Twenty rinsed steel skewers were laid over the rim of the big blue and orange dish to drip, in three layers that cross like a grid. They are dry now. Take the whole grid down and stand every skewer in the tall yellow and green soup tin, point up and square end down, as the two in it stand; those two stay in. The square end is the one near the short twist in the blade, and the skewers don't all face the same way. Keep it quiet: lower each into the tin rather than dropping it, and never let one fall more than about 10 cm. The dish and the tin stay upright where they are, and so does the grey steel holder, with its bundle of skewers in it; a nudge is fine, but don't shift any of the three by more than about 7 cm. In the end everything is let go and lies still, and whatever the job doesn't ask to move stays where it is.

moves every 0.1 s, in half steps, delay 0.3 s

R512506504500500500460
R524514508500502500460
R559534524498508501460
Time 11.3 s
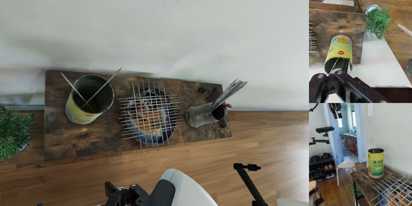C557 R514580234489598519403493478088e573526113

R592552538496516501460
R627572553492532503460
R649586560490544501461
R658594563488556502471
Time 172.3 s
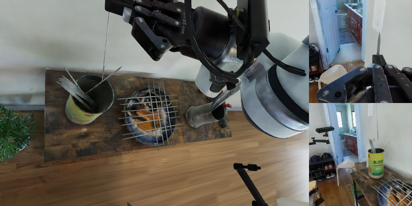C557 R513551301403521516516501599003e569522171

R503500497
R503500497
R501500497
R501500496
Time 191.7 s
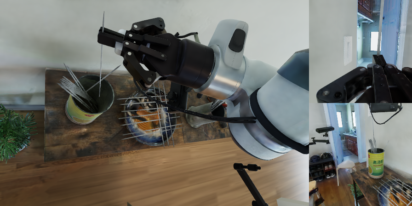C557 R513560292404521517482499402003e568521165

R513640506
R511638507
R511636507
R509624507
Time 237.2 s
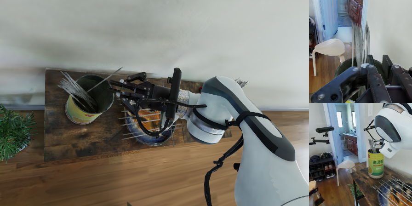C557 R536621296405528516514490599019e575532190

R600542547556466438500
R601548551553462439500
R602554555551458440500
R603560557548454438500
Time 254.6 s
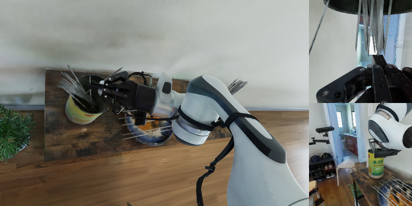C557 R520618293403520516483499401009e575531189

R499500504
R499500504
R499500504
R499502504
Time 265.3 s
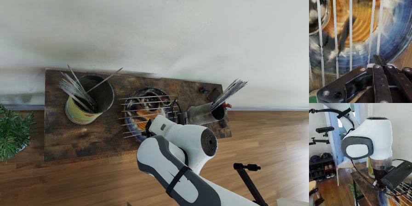C557 R586670271493598517522518404003e573527180

R441310538503512556497
R438320541501512557497
R439326543499510558497
R438332545495510557497
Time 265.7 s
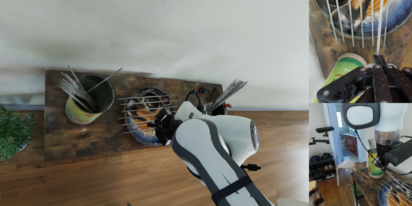C557 R578642276470593519510523403003e571521166

R436334548493510558497
R433338551488512557497
R430342553486512556497
R424348555482510557497
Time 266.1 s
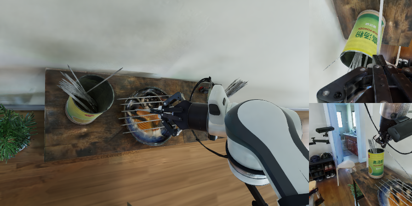C557 R567618281446582522501526403003e571520161

R421356558480508558497
R413366560478506557497
R405372561477504555497
R389392558476502553497
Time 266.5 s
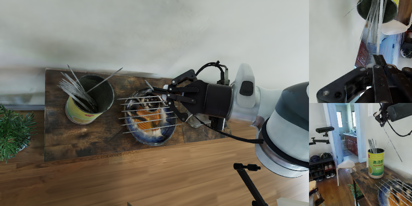C557 R554591287425562522490523403003e572520161

R375406555476500551497
R377448543477498538497
R386484532482498526497
R421512522484500514497
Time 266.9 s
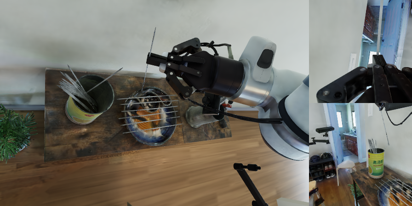C557 R536567295408534520483512402003e572521167

R449524518487502505497
R480524516487504500497
R498520513489506500497
R505516513490506497497
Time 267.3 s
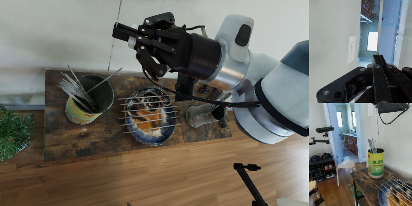C557 R518562298403520516485505401003e570523171

R507514513490506497497
R507516513490506497497
R507516513490506497497
R505514509490504497497
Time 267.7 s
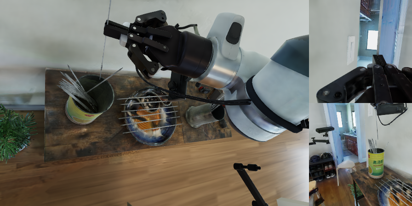C557 R516562298403519515485504401003e570523172

R502512506493502498497
R501508502
R502504499
hold
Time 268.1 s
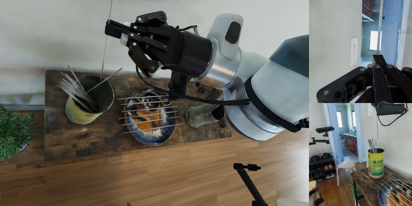C557 R516563299403520517483501401003e570523172

hold
hold
hold
hold
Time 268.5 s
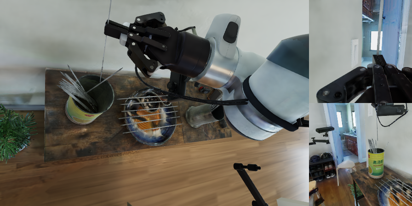C557 R516564300404520517483499402003e570523173

hold
hold
R502510499
R502522499
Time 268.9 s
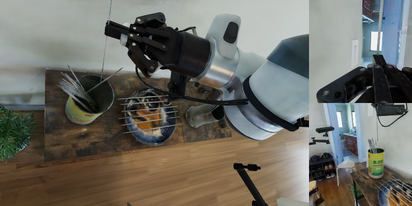C557 R516564300404521517483499402003e570523173

R506554498
R509586497
R513624495
R518648496
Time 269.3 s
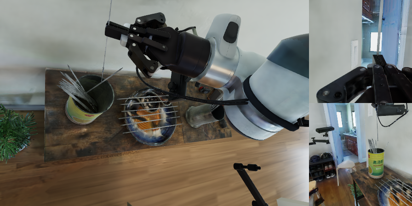C557 R517565300404521517483499401003e570523173

R518658496
R518660496507500502497
R518654498507502502497
R518648498508502504497
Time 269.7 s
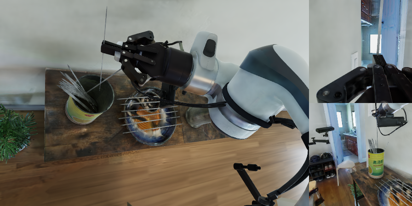C557 R518581299404522515483497401003e571525178

R517632500508504504497
R516618503508504506497
R514594504506504506497
R512574504506504506497
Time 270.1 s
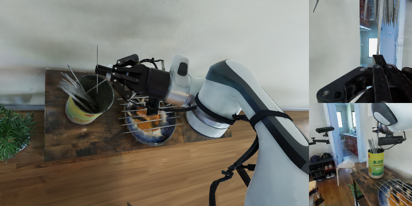C557 R521602298404524514485497401003e572529185

R509550507508506506497
R507530508508506506497
R505512509508506506497
R503502509508506506497
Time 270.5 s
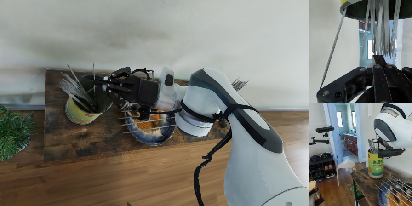C557 R523621297404524513485497401003e574534193

R503498509508506506497
R503496509508506506497
R503496509506506506497
R503496509506506506497
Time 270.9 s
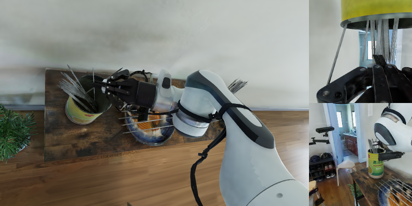C557 R523624297404524513485497401003e574535195

R502498506506504506497
R501502502504502505497
hold
R496500495
R496496495
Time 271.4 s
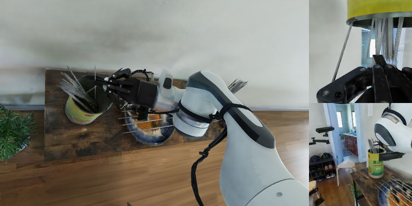C557 R524623299404522516483499401003e574535195

R497496497
R499494496
R499496498
R501496497
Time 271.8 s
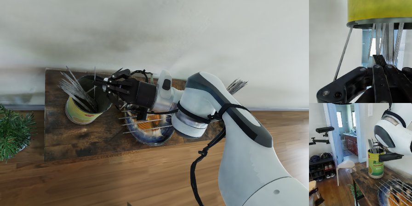C557 R524624299404521517483500401003e575536195

R501496497
R501496497
hold
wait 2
R499498498499500498516
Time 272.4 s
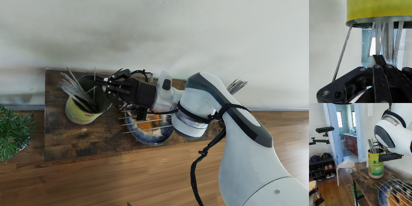C557 R523624298404521516483500401003e575536195

R500498500499500498516
R500498500499500498515
R499498498499500498505
hold
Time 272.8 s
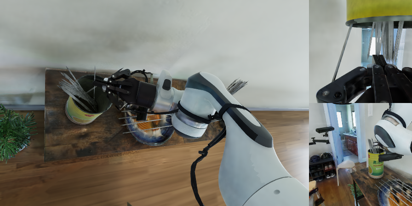C557 R523624298404521516483500401009e575536195

hold
hold
R499504498
R499504498
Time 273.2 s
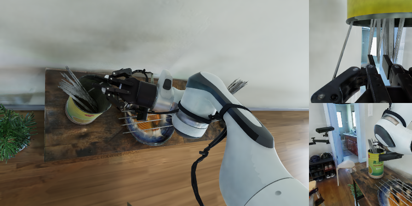C557 R523623299404521516483500401019e575535195

R499504498
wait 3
R510500492
R522496484
R556494461500500494500
R590490443500500489500
R632494430503498471500
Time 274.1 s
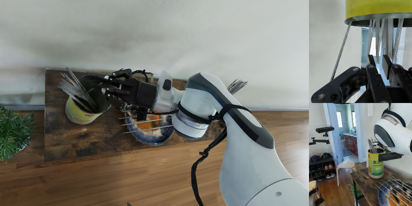C557 R524623298404521516483500401019e575535194

R659498422505496454500
R672512428506492440500
R674524440508492432500
R669542455507490430500
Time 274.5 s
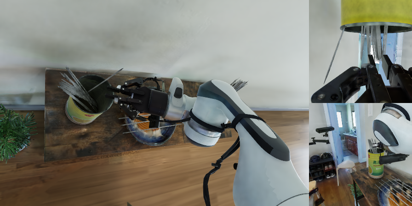C557 R537625291406531516484501401019e576532189

R664558467504488428500
R664574478502486427500
R663584487500484428500
R662594496498482429500
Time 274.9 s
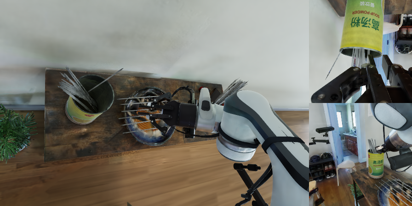C557 R564629283422561514490510401019e577526179

R660600503496482429500
R657612512492480429500
R653624518490480429500
R641632522489480434500
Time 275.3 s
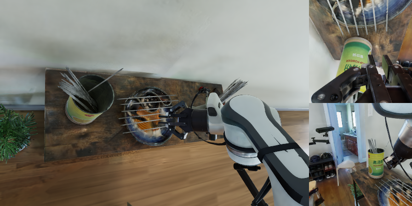C557 R586638279446584511500513401019e578526177

R633636527489482438500
R607630528491486457500
R586620527493492473500
R559594524493496486500
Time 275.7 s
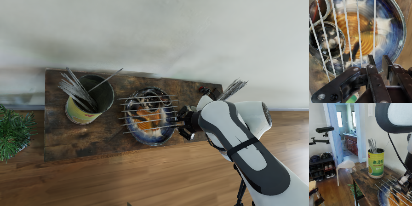C557 R612655279484599504515507401019e578529185

R543572521495498491500
R529552517496498495500
R521540516
R517530513
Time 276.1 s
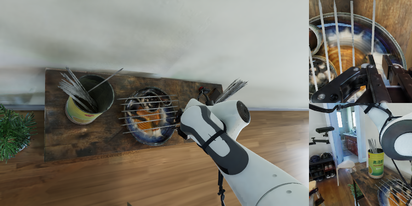C557 R622670281498600502519502402019e579536194

R515526512
R514524510
R512522509
R512522509
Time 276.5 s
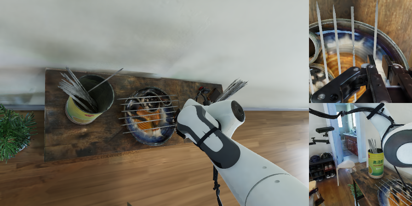C557 R623673282499600501519501402019e580538197

R512522509
R512522509
R512522509
R512520509
R509514507
R504508505
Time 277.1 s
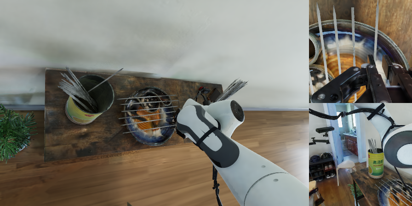C557 R624674282500600501519501402019e580539198

hold
R497496499
R497494497
R496494495
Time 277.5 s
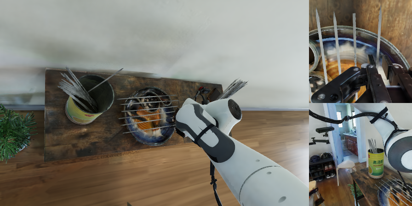C557 R626677283500600500519500402019e581541200

R495494493
R495494493
R495494493
R496494495
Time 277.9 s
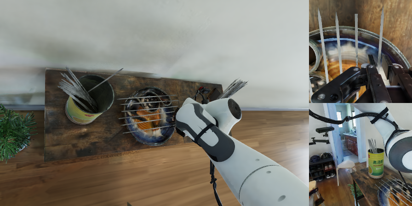C557 R626677284500600501520501402019e581541201

R498494494
R499494496
R499496496
R499498496
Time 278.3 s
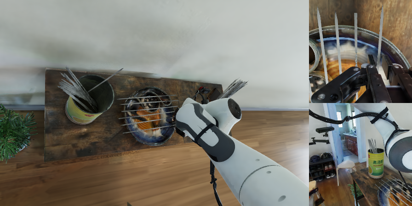C557 R625677283500600500520500402019e581541201

R499500496
R499502496
R499502496
hold
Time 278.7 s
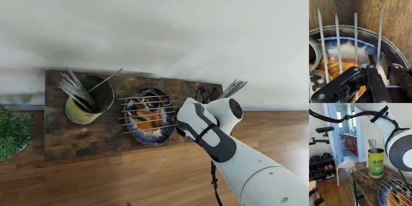C557 R625676283500600500520500402019e581541200

hold
hold
hold
R498506501
R496512499
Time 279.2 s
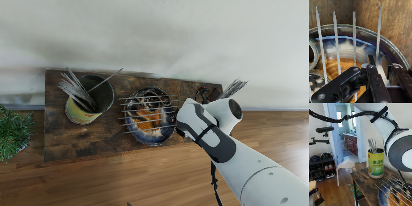C557 R625676283499600500520500402019e581541200

R497518499
R500524500
R503522503
R506522504
R507518508
R505516509
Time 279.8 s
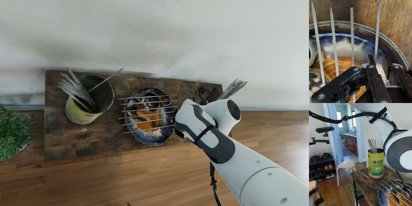C557 R624677282499600499520499402019e581541200

R506516511
R506516511
R506516511
R505514509
R505512507
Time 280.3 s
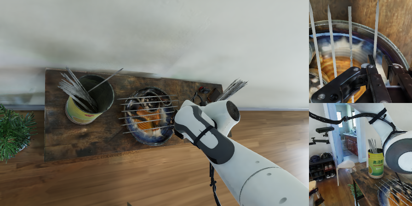C557 R624678281499600499520500402019e581541200

R503506508
R503502508
R501498508
R501496508
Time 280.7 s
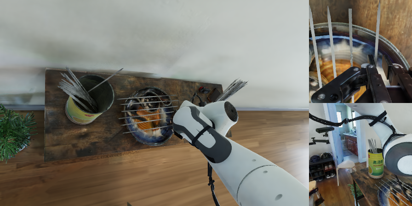C557 R624680281500600500520500402019e581542201

R499498504
hold
hold
hold
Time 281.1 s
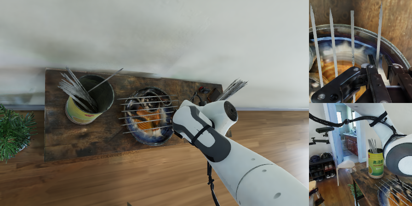C557 R625680282500600500520500402019e581542201

hold
hold
hold
hold
